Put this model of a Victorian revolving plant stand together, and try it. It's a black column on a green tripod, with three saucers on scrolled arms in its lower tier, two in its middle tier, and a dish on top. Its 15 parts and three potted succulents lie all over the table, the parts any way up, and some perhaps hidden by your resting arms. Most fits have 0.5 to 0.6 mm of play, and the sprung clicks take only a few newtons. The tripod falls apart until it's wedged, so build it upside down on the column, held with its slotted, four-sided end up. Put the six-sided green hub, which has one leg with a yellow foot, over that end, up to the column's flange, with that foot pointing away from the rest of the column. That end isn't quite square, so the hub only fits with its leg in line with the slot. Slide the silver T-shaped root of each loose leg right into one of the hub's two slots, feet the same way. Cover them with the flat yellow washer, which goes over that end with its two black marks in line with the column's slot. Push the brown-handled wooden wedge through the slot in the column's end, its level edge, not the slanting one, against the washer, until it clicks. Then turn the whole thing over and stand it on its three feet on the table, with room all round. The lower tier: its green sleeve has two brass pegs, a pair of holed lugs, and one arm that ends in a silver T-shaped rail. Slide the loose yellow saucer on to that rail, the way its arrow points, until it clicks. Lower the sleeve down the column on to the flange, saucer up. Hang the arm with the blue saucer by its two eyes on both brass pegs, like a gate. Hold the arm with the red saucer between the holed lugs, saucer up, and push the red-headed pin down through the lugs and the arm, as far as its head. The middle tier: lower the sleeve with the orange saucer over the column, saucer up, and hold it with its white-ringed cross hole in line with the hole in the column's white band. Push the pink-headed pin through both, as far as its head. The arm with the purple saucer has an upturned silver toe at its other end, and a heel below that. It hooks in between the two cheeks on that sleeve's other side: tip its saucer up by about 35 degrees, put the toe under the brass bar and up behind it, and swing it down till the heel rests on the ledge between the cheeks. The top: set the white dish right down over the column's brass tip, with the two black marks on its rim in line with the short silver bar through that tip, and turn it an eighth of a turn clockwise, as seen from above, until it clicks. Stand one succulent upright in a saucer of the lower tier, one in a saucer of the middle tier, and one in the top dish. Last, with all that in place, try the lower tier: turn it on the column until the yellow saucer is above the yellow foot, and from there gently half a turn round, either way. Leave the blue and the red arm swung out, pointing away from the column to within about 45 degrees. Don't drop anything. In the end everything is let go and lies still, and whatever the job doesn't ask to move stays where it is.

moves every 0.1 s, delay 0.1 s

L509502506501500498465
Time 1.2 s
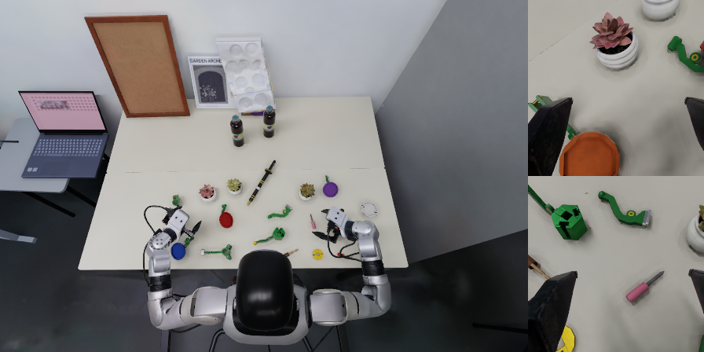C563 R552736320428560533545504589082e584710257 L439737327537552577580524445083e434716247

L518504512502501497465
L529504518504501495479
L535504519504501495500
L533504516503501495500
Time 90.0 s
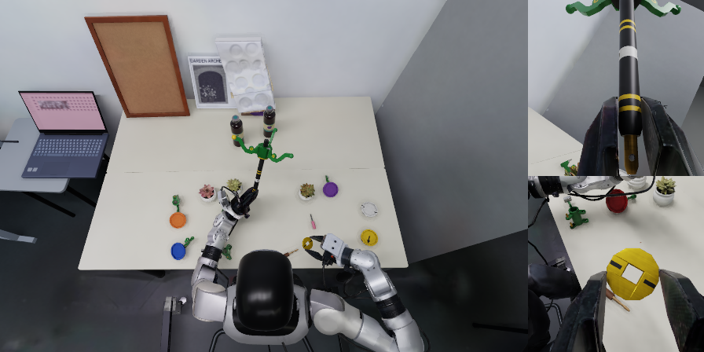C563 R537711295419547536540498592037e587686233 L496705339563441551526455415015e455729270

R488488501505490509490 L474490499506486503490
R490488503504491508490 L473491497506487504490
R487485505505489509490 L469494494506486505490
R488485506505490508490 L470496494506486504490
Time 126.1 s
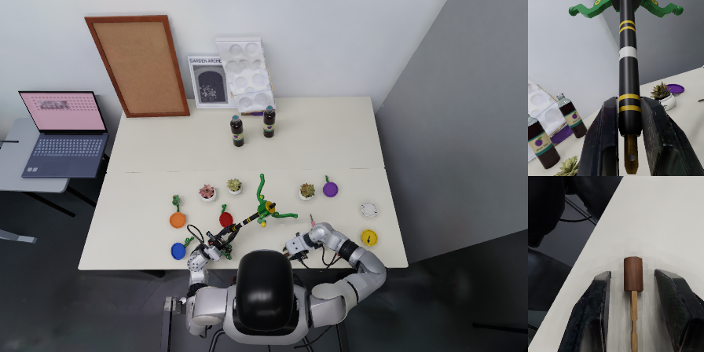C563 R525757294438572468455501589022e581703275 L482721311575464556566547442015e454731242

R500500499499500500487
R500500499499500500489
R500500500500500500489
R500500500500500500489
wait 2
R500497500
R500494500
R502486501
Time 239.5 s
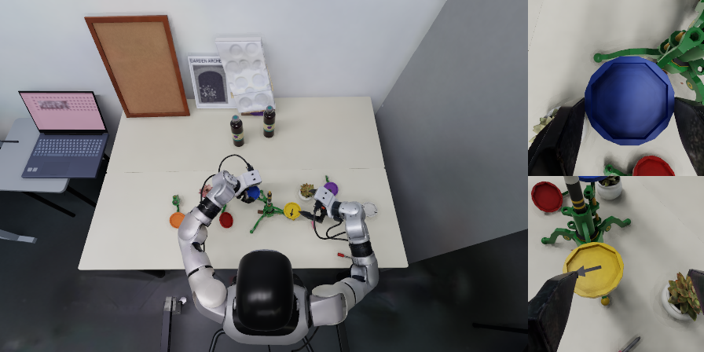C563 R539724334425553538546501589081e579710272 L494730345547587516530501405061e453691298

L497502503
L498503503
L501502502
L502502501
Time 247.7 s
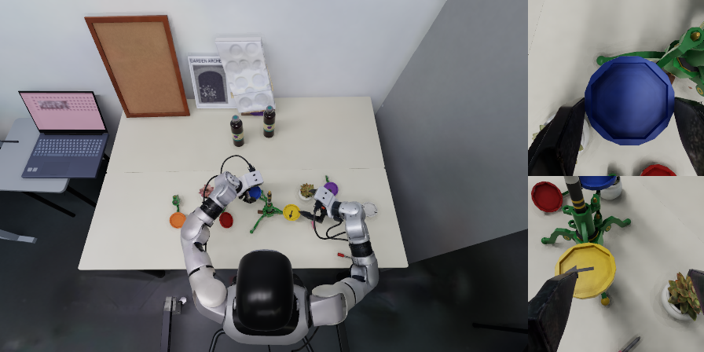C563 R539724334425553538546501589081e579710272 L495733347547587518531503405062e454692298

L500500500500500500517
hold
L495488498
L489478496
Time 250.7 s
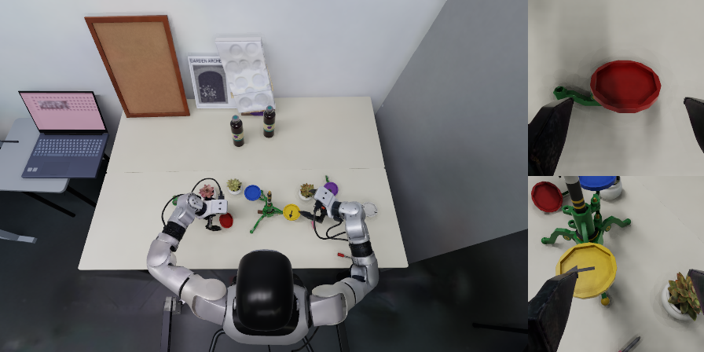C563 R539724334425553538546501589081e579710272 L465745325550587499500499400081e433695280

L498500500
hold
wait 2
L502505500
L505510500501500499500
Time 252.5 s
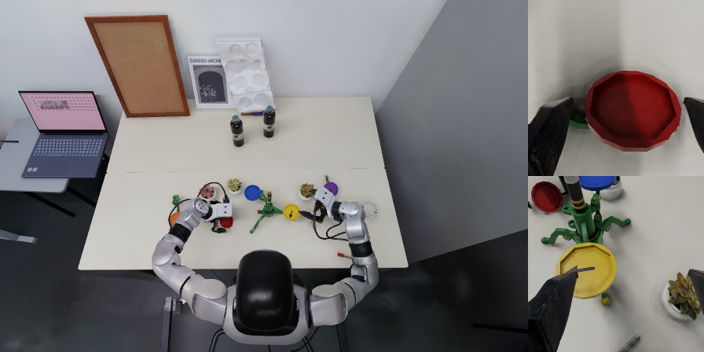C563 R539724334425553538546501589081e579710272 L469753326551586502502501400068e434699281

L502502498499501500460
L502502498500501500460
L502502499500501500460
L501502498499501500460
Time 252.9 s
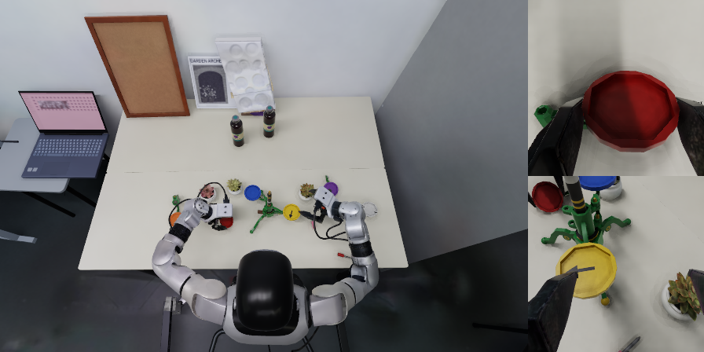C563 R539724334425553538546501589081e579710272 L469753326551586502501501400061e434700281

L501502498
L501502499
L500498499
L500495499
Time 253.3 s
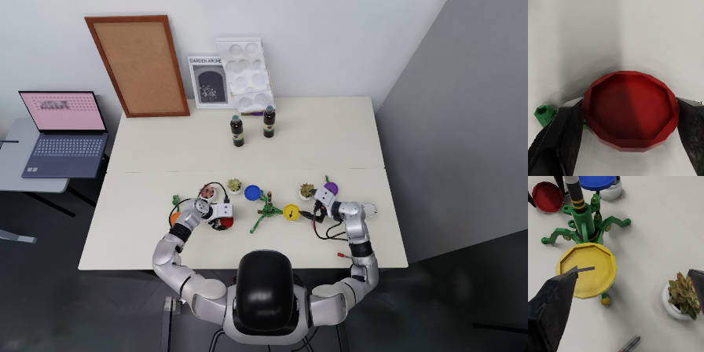C563 R539724334425553538546501589081e579710272 L470753326551586501500501400061e434699281

L498487499
L496479500
L495469502
L496463502
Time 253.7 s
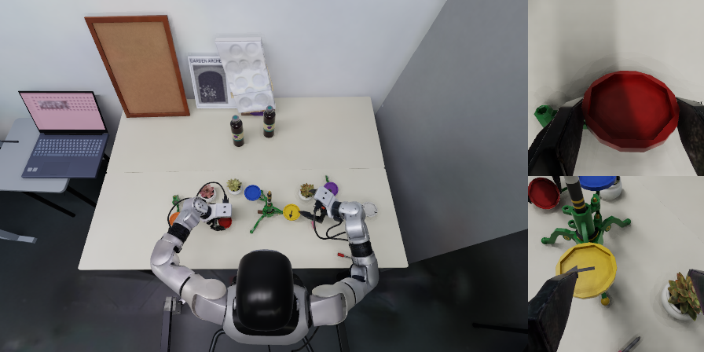C563 R539724334425553538546501589081e579710272 L468749325549587500500499400061e433697280

L498473502
L501484502
L502492502
L502493503
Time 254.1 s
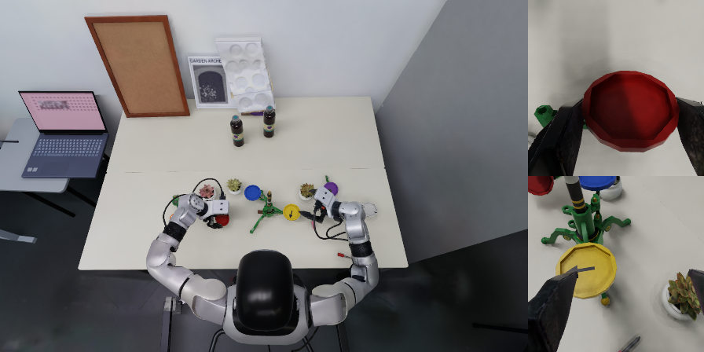C563 R539724334425553538546501589081e579710272 L467744325549587499500499400061e432694280

L502493503
L502493503
L502495503
L501497502
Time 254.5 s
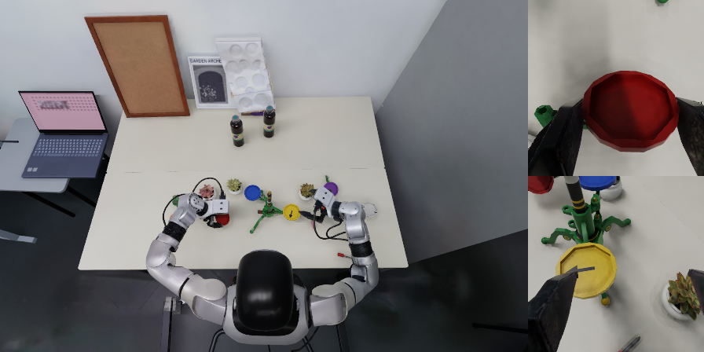C563 R539724334425553538546501589081e579710272 L467743325550587500500500400061e432694280

hold
hold
hold
L497502496500504501490
L494504491500508502490
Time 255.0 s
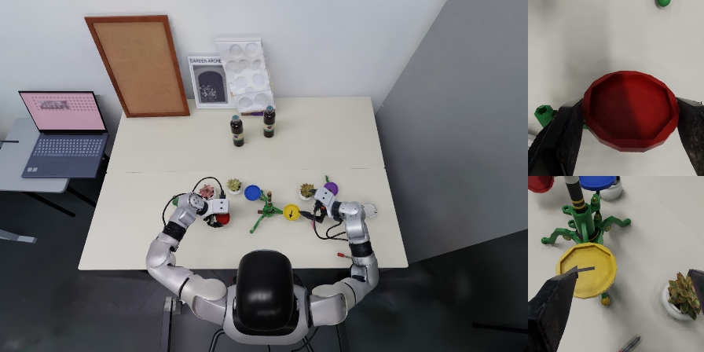C563 R539724334425553538546501589081e579710272 L467742325551586500499500400061e432694279

L489509484500514503490
L484514477499518505490
L480515472499521505490
L479514469499523504490
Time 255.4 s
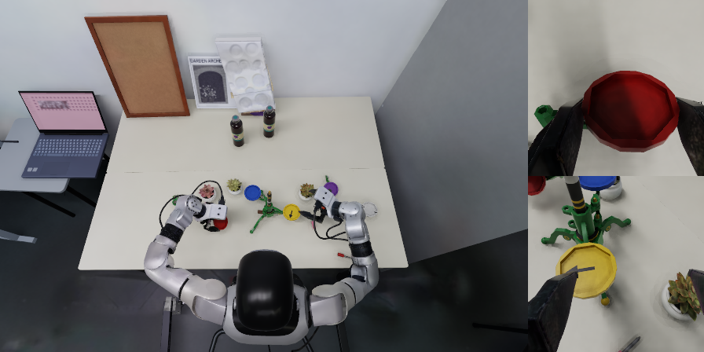C563 R539724334425553538546501589081e579710272 L464744319548587491480501402061e431694277

L478512467499522502490
L480510469499520501490
L483508473499517501490
L486505478499513500490e497493495
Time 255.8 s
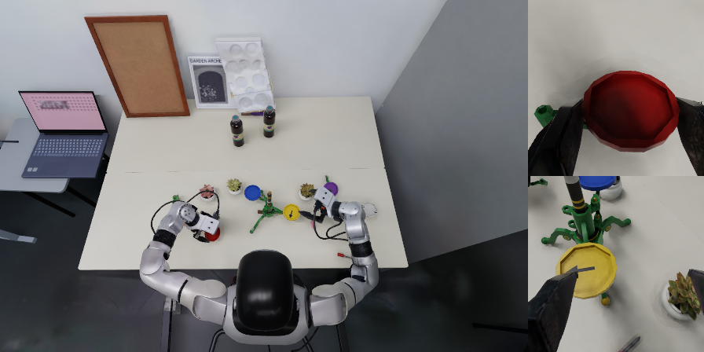C563 R539724334425553538546501589081e579710272 L457747309544588480457501410061e429693274

L487503481498510500490e498492496
L490503482497507499490
L493503485497506499490
L493503487498504500490
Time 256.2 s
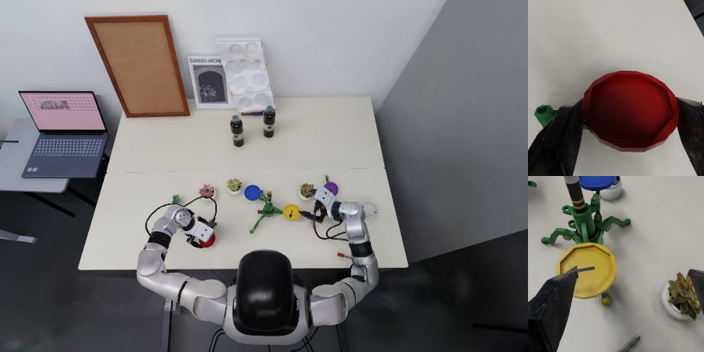C563 R539724334425553538546501589081e579710272 L453747305542588476448501415061e428692273

L494504487497504500490
L493503487497503500490
L494503488497504500490
L494503489498503500490
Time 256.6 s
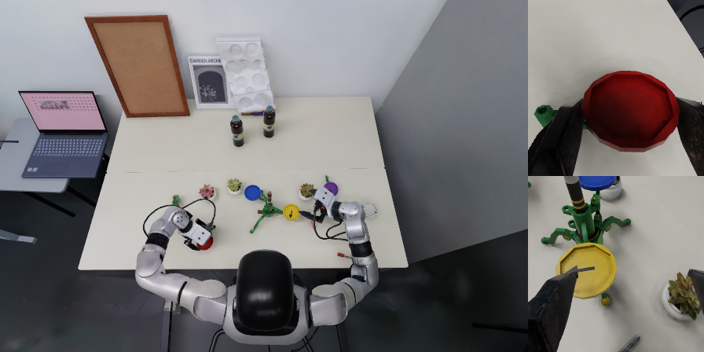C563 R539724334425553538546501589081e579710272 L451746302540587473443501418061e428691272

L496503491
L496504493e500495501
L497504495e500496502
L499504495
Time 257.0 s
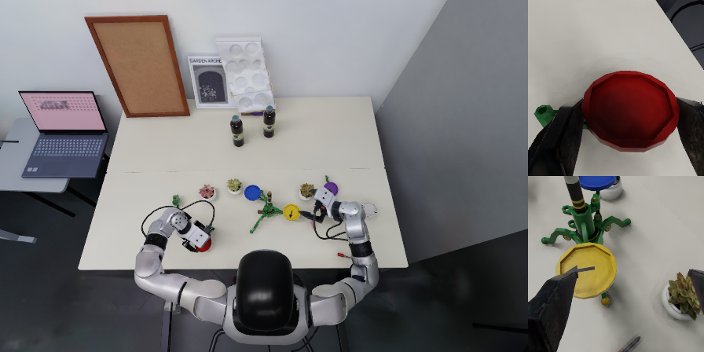C563 R539724334425553538546501589081e579710272 L450746301539588472441501419061e428690272

L498505494497498500490
L499503495497498500490
L499502497
L499502498
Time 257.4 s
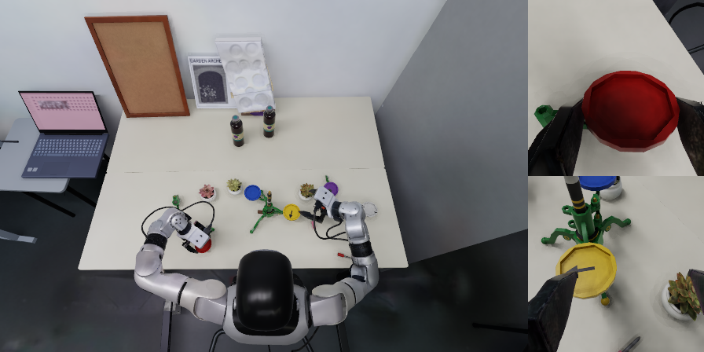C563 R539724334425553538546501589081e579710272 L450747300540587471442499418061e428690272

hold
hold
hold
hold
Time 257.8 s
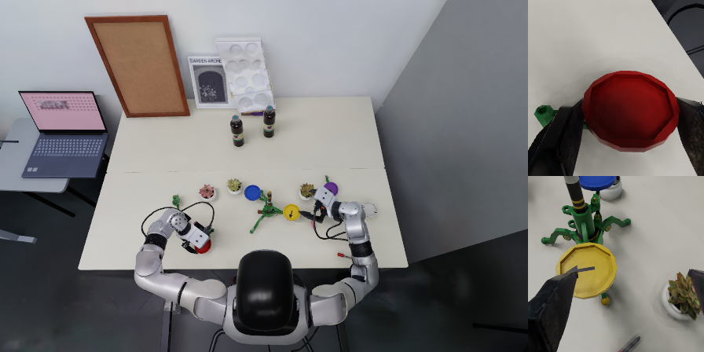C563 R539724334425553538546501589081e579710272 L450747300540587470443498418061e428690272

L500503500
L501506500500501499490
L500505499
L500506499
L499508499
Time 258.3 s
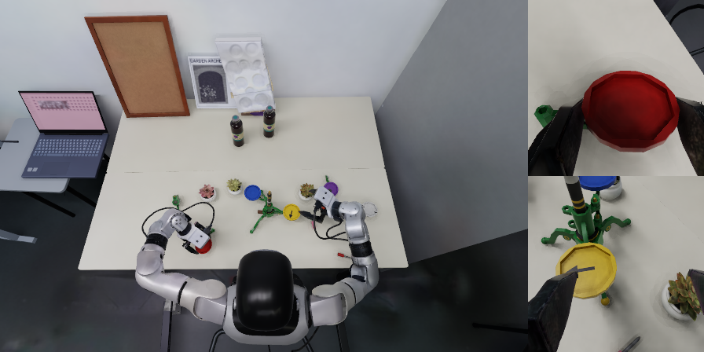C563 R539724334425553538546501589081e579710272 L451749300541586470442499418061e428691272

L499507499
L498506499
L498506499
L499507499
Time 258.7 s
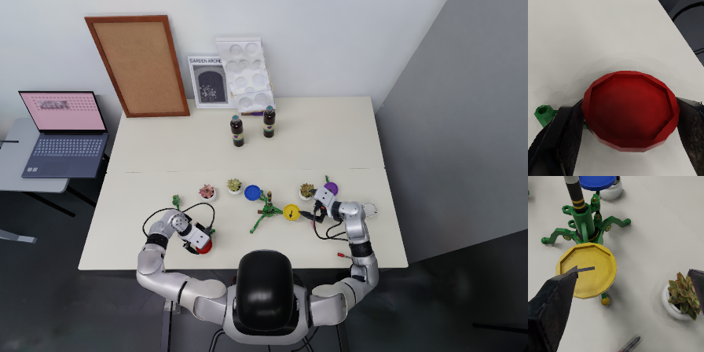C563 R539724334425553538546501589081e579710272 L451750300541586470443499418061e428692273

L499507499
L499506499e502498505
L498506499e502498505
L498505497
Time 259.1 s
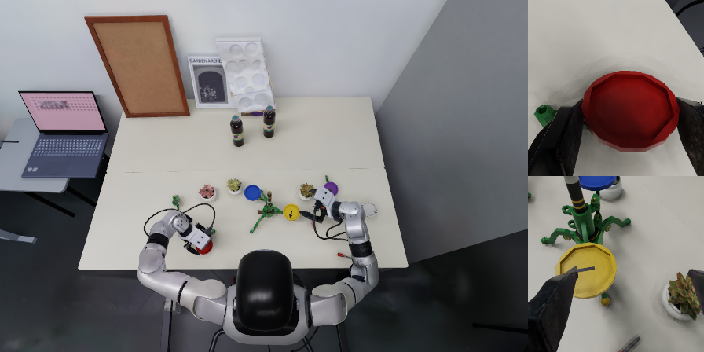C563 R539724334425553538546501589081e579710272 L451752300541586470442499418061e429692274

L499503498
hold
hold
hold
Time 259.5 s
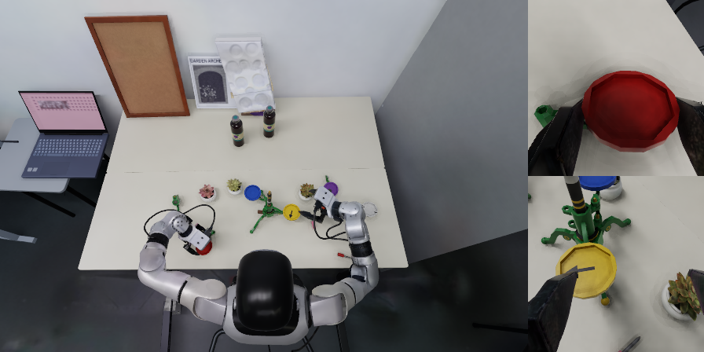C563 R539724334425553538546501589081e579710272 L450753300540586470442498418061e429692274

R508507498499497498463 L501500500500501499522
R517514495497495496463 L501500500500501499522
R525523490496494494476 L500500500500501500517
R528527487497494494494
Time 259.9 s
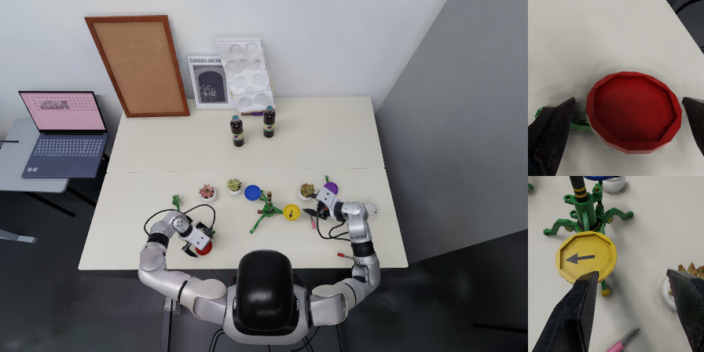C563 R542726333424556535543502590048e580710271 L450753300541586470442499419080e429692274

R524524488498494495500
R524521486499495496500 L500492500
R526521483499495496500 L500484500
R527521481500496496500 L501479500
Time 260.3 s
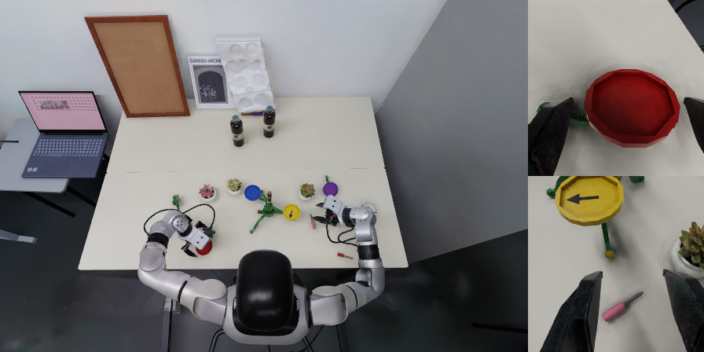C563 R552737326426561526536504593045e582709266 L450751300540587470442499419081e429691274

R528517481501497496500e509493483 L507481504501499498500
R528517478501497496500e510492481 L512483508502498497500
R525515477501497498500 L514484509502498497500
R523514476501497499500 L520487515505496496500
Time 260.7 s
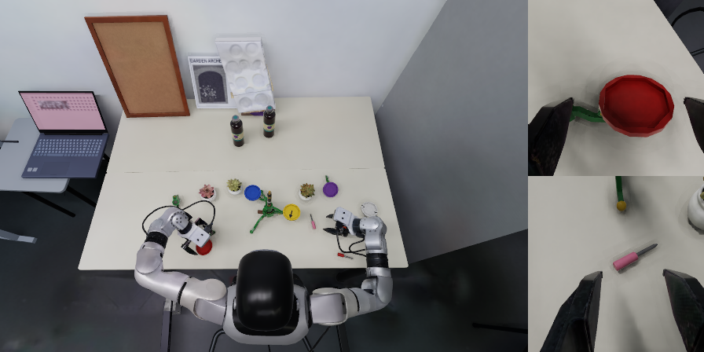C563 R562744318428566524533502594045e585708260 L453745302542586472443501418081e428688273

R526511474501498498500 L527491521508495494500
R527509475502499497500 L530493524509494494500
R526507474501499497500e507488482 L530492524510493493500
R526506472501499497500e507486483 L529491524511492494500
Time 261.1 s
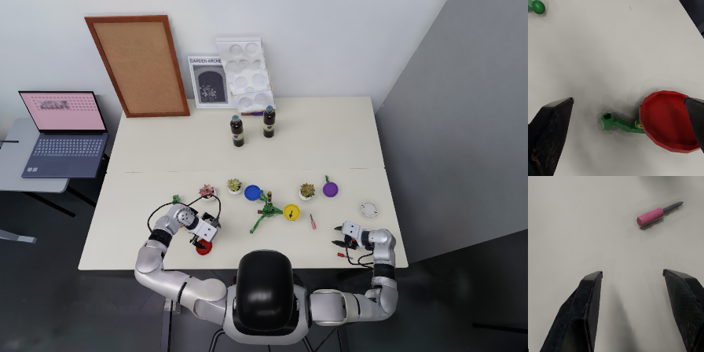C563 R569748309430568522531501595045e586707254 L460743307548585480448509415081e429688274

R524506472 L528491522511492494500
R523504472500499499500 L525487520511492494500
R525500474 L521486517511493495500
R524499476499499498500 L518486514510494495500
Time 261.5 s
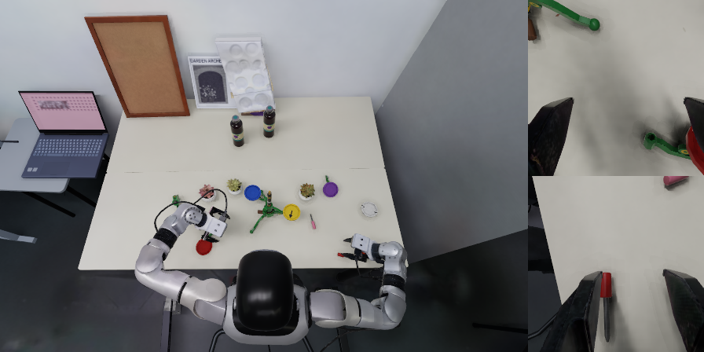C563 R577750299431570520529501596045e587704249 L470741314555583495458522412081e429687274

R519498481e504488497 L515487512509495496500
R512499489e504487500 L509485505508496496500
R505501493 L504483500507496497500
R502502496 L503484497507496497500
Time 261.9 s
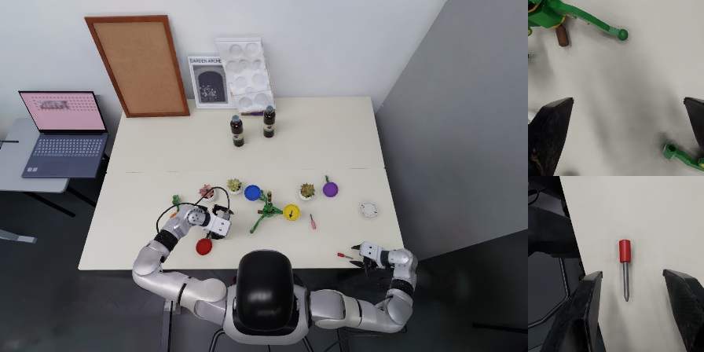C563 R582749293432571519527501596045e588701247 L473736316559581508466533412081e428685272

R503500498 L504487496505497498500
R503500498 L504489496504498498500
R503501497 L503489498504498498500
R502501498e502492502 L502490498504498498500
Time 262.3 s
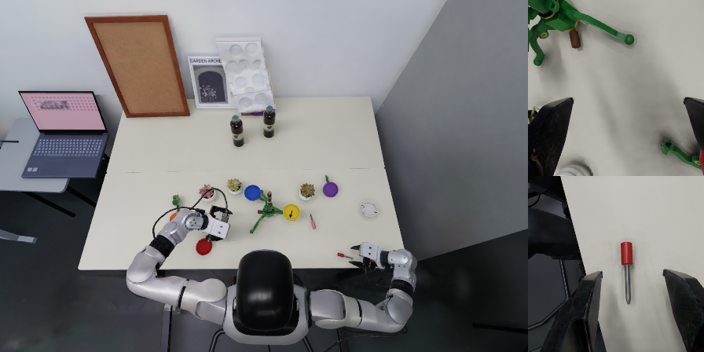C563 R582749293432571519527501596045e588700248 L473733315560579514470538413081e427681267

R502501499e502492503 L502490497504498498500
L502492498503498498500
L502495499
L502498500
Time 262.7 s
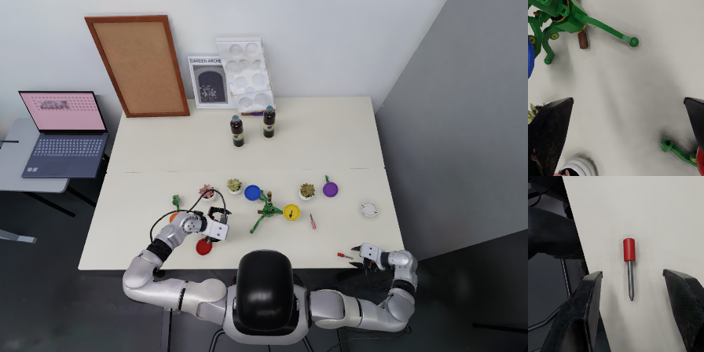C563 R582750292432571519528502596045e589699248 L473731314560578517472541413081e427679265

hold
hold
hold
hold
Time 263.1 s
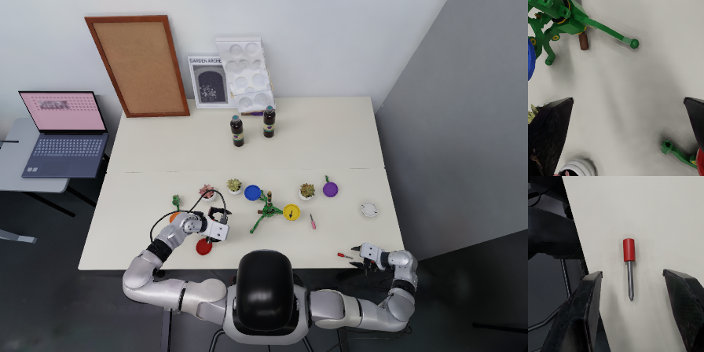C563 R582750292432571519528502596045e589698248 L474730314561577518473541413081e427679265

hold
hold
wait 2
R496504501
R492508502500498500500
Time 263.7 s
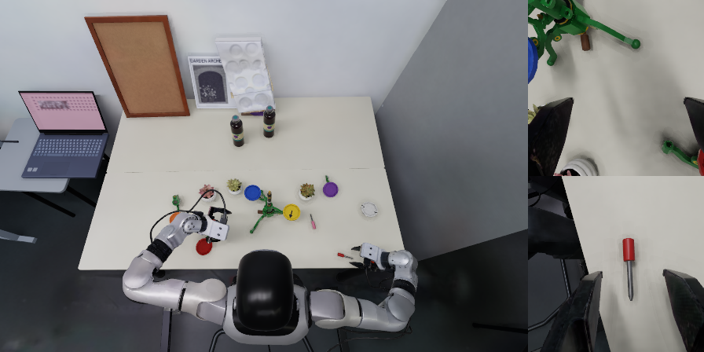C563 R582750293432571520529501596045e589699248 L474730314561577518473542413081e427679265

R489512502
R487515501500497500500
R489514500
R490511500
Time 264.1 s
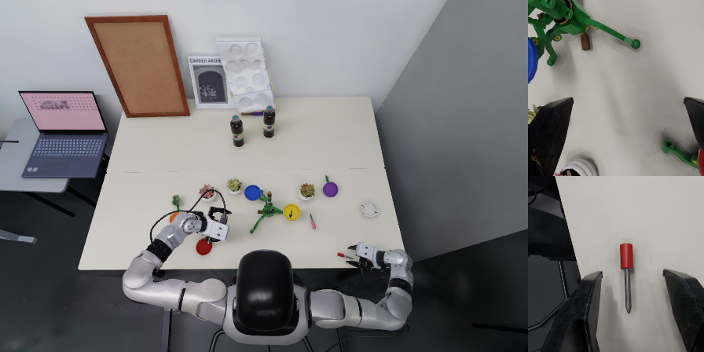C563 R580753294432571519527500596045e588700249 L474730314561577518473542413081e427679265

R491509500
R491509500
R491509500e500500504
R492508500e500499504
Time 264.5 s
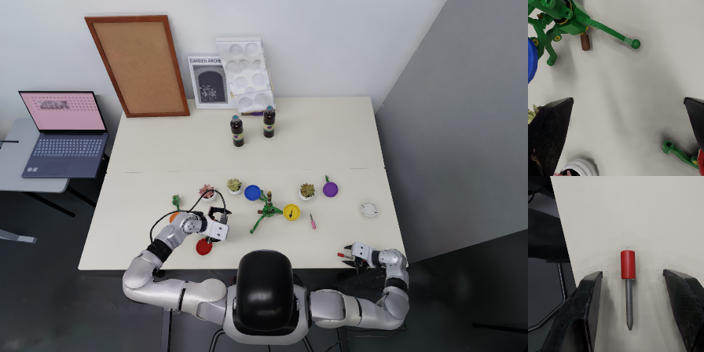C563 R577756295432571519527500596045e588701249 L474730314561577518473542413081e427679265

R493506499
R495503499
R497501499500499501460
R497500499500499501460
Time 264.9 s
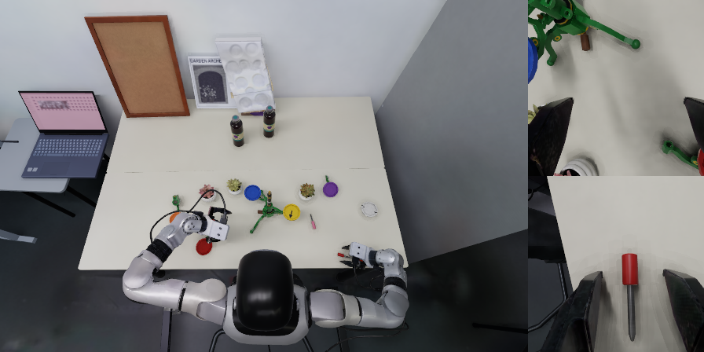C563 R576757295432571518527500596030e588701250 L474730314561577518473542413081e427679265

R497500499499499501470
R498501499499499500489
R498501499499500500490
R499501499500500500490
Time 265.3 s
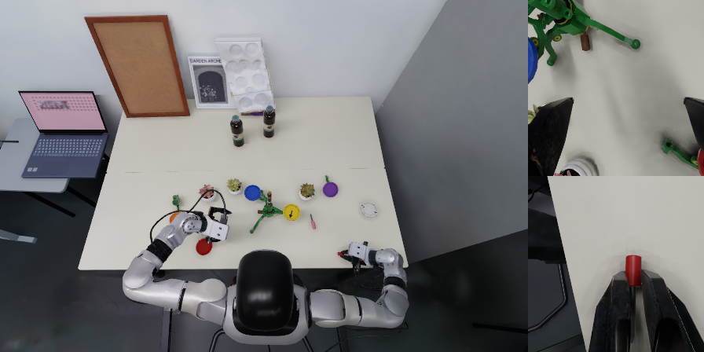C563 R576757295432571518526501597010e588701250 L474730314561577518473542413081e427679265

R499501499500500500490
hold
hold
R501498500
R501495500
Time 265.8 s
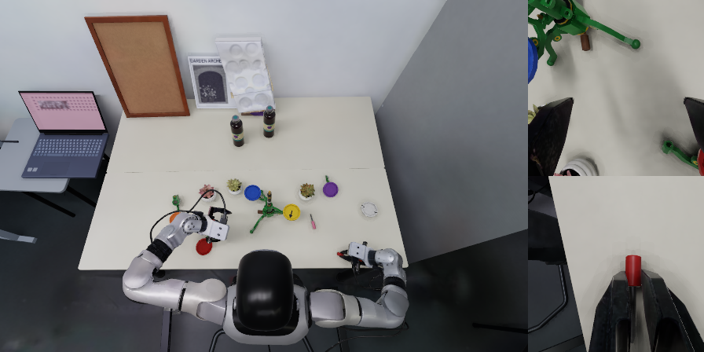C563 R575757295432571518526501597010e588701250 L474730314561577518473542413081e427679265

R503487499
R506479500
R508471502
R508468502
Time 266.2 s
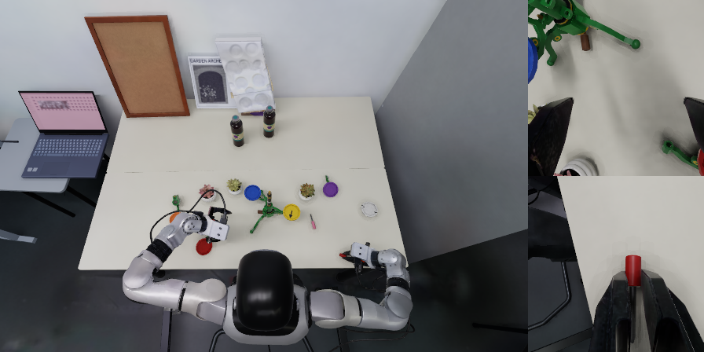C563 R577752293433572517526502597010e589697249 L474730314561577518473542413081e427679265

R504477503
R501487504
R499494504
R500496503
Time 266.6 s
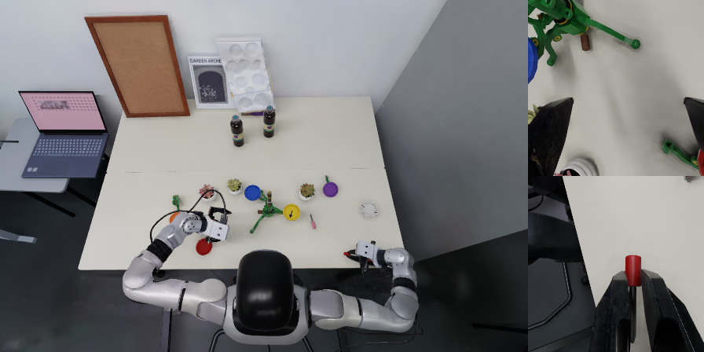C563 R579747293432571517526501596010e590693248 L474730314561577518473542413081e427679265

R500497503
R500497503
R500497502
R500498502
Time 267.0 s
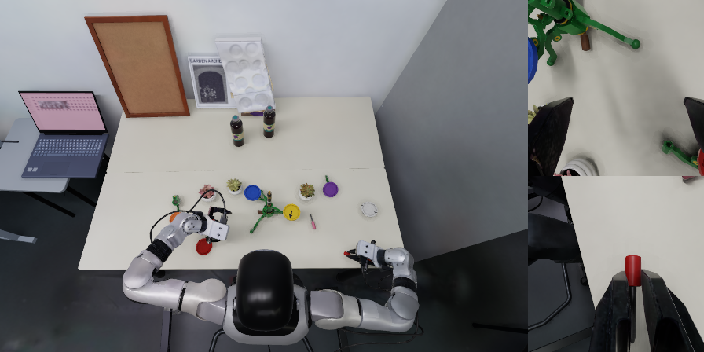C563 R579747294432571518526501596010e590693248 L474730314561577518473542413081e427679265

hold
hold
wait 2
R499505504499502499491
R498508507499504499491
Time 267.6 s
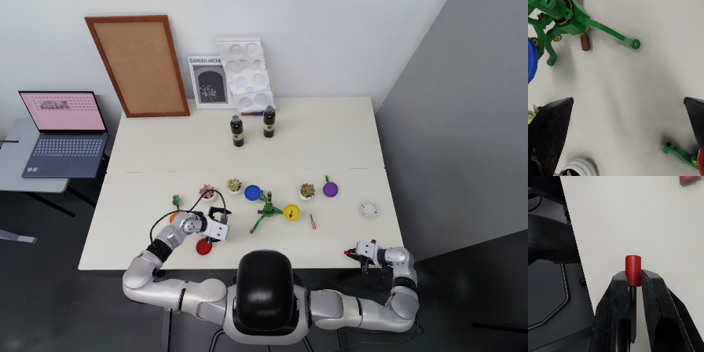C563 R579746295432571519527500596010e590693249 L474730314561577518473542413081e427679265

R497511508498505499491
R498509503498503499491
R498507503498503499491
R498507503498503499491
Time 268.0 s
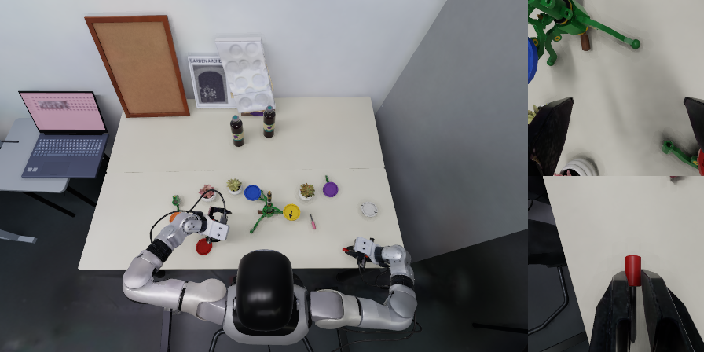C563 R578749297434572521531501595010e590694249 L474730314561577518473542413081e427679265

R497507504498503499491
R497508505499503499491
R497508504498503499491
R498506503
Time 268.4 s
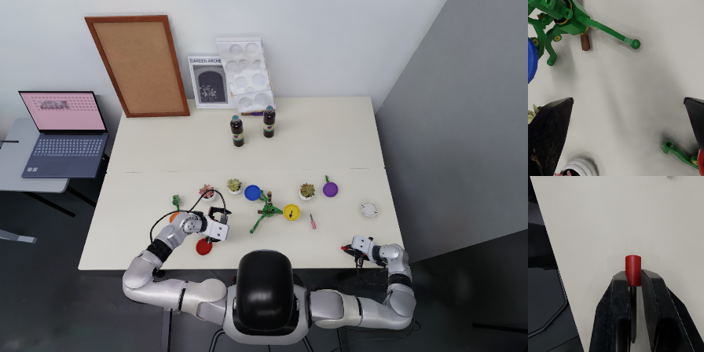C563 R577751299435573523535502594010e590694250 L474730314561577518473542413081e427679265

R499504500
R499503499
R499502499
R499502499
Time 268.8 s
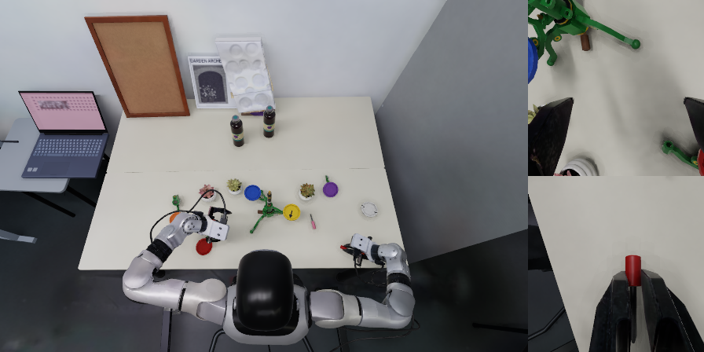C563 R577751300436573523536503593010e590695250 L474730314561577518473542413081e427679265

R499502499
R500502499
hold
hold
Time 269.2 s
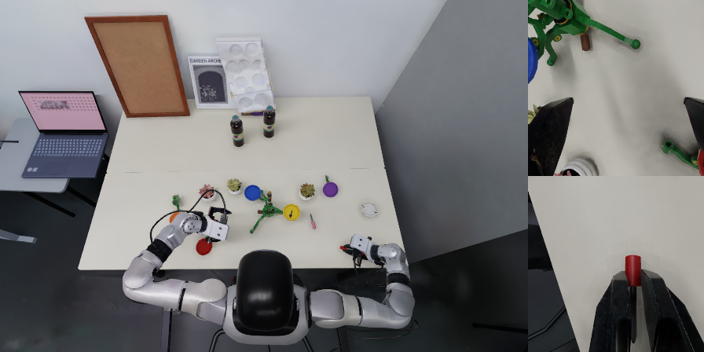C563 R577752299436573522536503593010e590695250 L474730314561577518473542413081e427679265

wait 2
R500503500
R500506500501500501491
R500506500
R501506500
